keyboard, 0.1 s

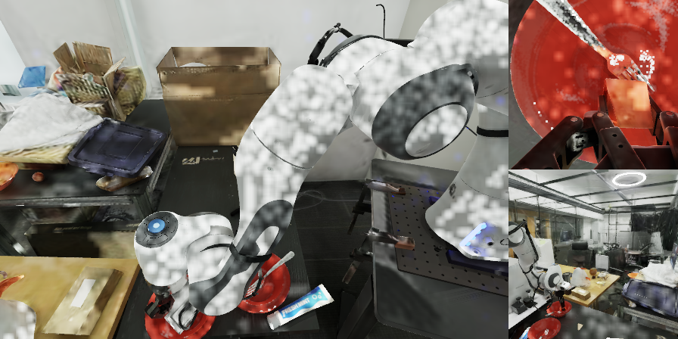R -202 689 304, -10 99 8, -60 0 -80, 38. Camera 725, 0 63 78, 100 0 0

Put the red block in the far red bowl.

> x38
